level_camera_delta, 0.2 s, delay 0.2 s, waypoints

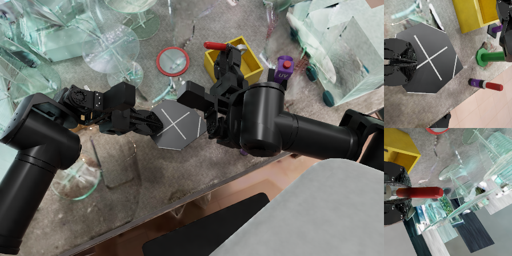R 89 675 427, 2 24 97, 54 -82 19, 18. L -87 757 246, 68 73 5, 6 2 -100, 0. Camera 836, 0 95 30, 100 0 0

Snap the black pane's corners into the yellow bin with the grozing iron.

R495495493493496509482 L500506492498499501500
